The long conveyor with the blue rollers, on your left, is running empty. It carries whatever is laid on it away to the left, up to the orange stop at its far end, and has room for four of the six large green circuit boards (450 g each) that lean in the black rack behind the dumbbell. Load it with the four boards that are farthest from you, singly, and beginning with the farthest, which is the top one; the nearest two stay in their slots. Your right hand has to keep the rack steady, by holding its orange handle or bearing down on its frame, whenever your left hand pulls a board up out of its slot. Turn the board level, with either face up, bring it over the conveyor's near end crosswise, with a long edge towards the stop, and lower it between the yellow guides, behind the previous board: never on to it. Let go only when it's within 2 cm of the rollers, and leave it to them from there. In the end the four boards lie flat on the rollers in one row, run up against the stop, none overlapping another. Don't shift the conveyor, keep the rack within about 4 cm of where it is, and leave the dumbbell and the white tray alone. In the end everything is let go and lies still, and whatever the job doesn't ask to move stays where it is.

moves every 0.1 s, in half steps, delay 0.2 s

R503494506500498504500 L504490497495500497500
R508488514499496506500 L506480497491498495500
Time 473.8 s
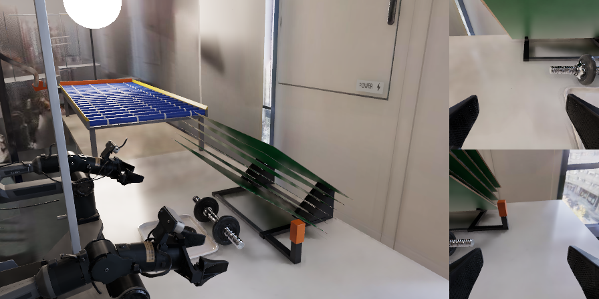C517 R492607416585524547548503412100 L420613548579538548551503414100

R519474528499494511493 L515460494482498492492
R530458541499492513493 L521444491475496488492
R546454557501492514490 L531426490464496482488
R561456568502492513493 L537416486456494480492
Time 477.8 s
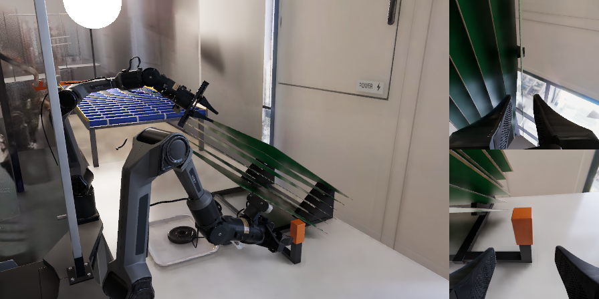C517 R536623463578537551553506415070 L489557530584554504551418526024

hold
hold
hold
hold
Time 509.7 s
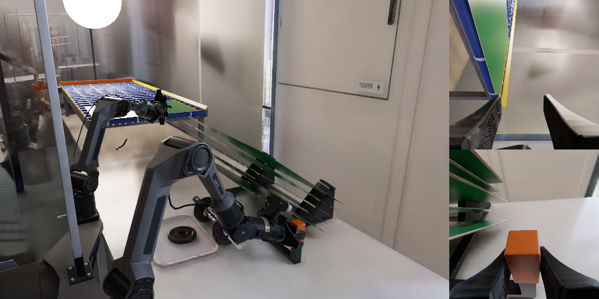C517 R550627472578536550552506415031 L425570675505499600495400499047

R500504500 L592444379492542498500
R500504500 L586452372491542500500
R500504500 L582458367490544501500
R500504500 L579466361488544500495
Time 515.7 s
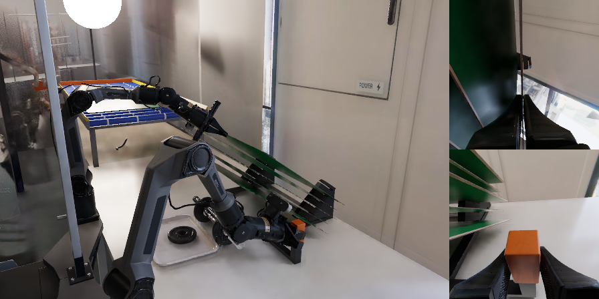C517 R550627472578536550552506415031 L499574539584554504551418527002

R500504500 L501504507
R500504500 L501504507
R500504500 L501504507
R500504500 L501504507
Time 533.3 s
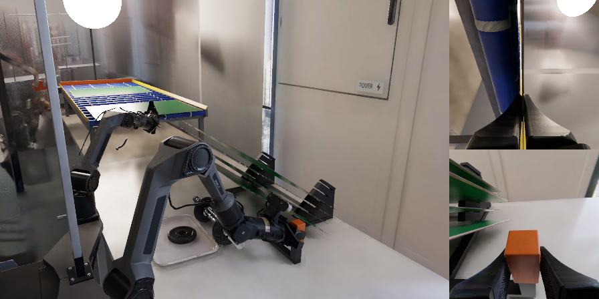C517 R550627472578536551552506415031 L406588695487499599500400499002

R500504500
R500504500
R500504500
R500504500
R500504500
R500504500
R500504500
R500504500
R500504500
R500504500
R500504500
R500504500
R500504500
R500504500
R500504500
R500504500
R500504500
R500504500
R500504500
R500504500
R500504500
R500504500
R500504500
R500504500
R500504500
R500504500
R500504500
R500504500
R500504500
R500504500
R500504500
R500504500
R500504500
R500504500
R500504500
R500504500
R500504500
R500504500
R500504500
R500504500
R500504500
R500504500
R500504500
R500504500
R500504500
R500504500
R500504500
R500504500
R500504500 L500500500500500500540
R500504500 L500500500500500500540
R500504500 L501510498499500497540
R500504500 L504526500494502494526
R500504500 L506532501492504493513
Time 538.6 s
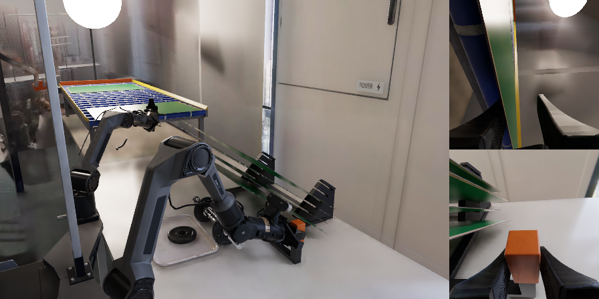C517 R550627472578536551552505415031 L406583695486495599504400495040

R500504500 L504532502491502495500
R500504500 L504530502491502495500
R500504500 L504530502492502498500
R500504500 L504528502492502498500
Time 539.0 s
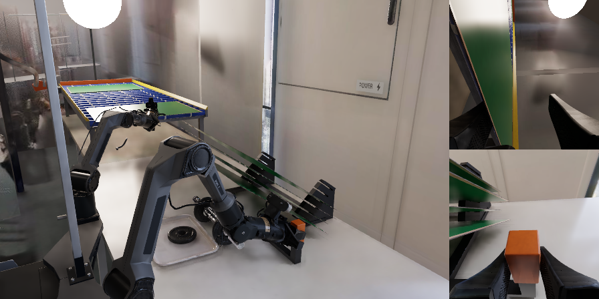C517 R550627472578536551552505415031 L405583695486494599502400494060

R500504500 L512522491492502498500
R500504500 L521514479495502497500
R500504500 L534494464497506496495
R500504500 L548474451499510497495
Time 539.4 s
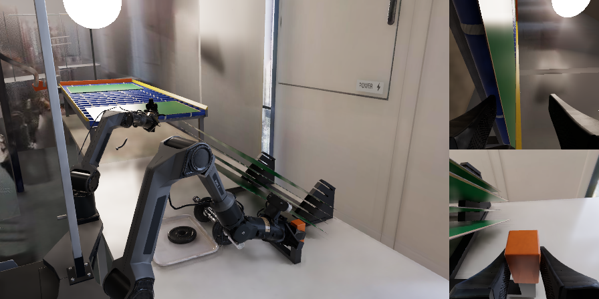C517 R550627472578536551552505415031 L406585694487497599501400497060

R500504500 L560450437500514496493
R500504500 L568434426502518496500
R500504500 L579426414500526496495
R500504500 L587424404497532496500
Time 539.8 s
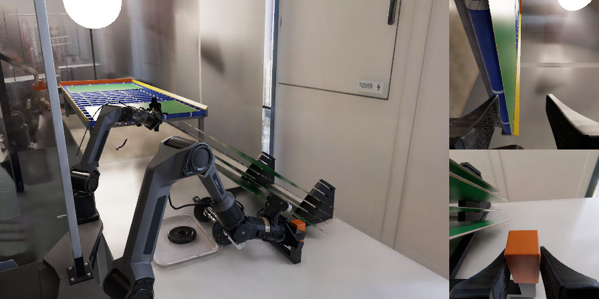C517 R550627472578536551552505415031 L414581685492499600498400499053

R500504500 L590428394495536497495
R500504500 L591432388495538497500
R500504500 L588440382494540499495
R500504500 L585448378494542499500
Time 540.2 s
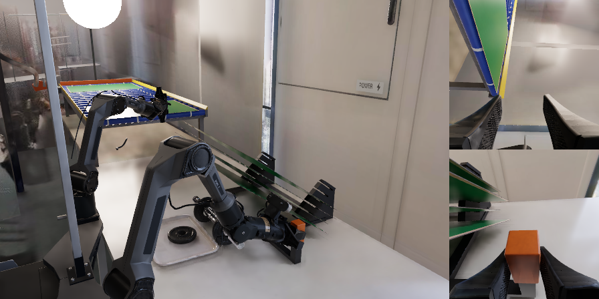C517 R550627472578536551552505415031 L429565667512500599494400501046

R500504500 L581458373493542501495
R500504500 L579464368490542501500
R500504500 L575474363489542503500
R500504500 L571480359488544505500
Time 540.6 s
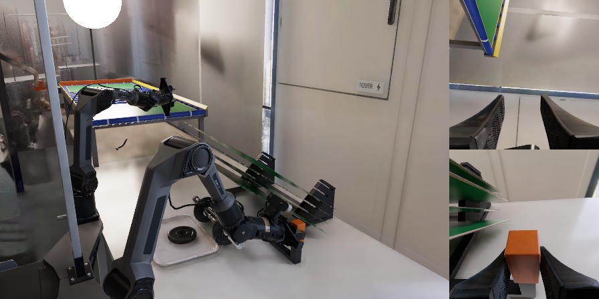C517 R550627472578536551552505415031 L441556648532502595492400505040

R500504500 L566490356488544505494
R500504500 L561496356487544507494
R500504500 L559506352486544508495
R500504500 L555512350485544510500
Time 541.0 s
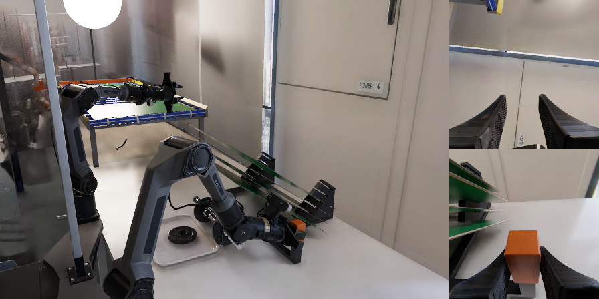C517 R550627472578536551552505415031 L454550620557509582495401514034

R500504500 L549520349484544512495
R500504500 L544526349485544515500
R500504500 L540534349484544516495
R500504500 L537538349482544520500
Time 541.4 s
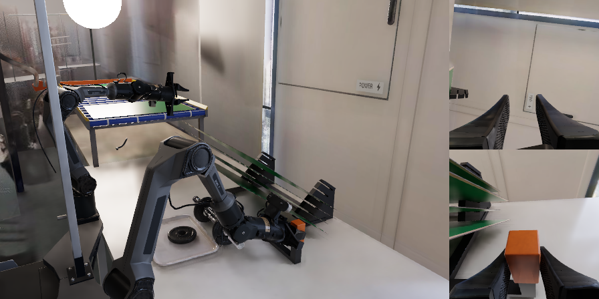C517 R550627472578536551552505415031 L461550598573516566503402521030

R500504500 L535544348481544522500
R500504500 L535548350480544523500
R500504500 L535554353481544526500
R500504500 L535556357483542527500
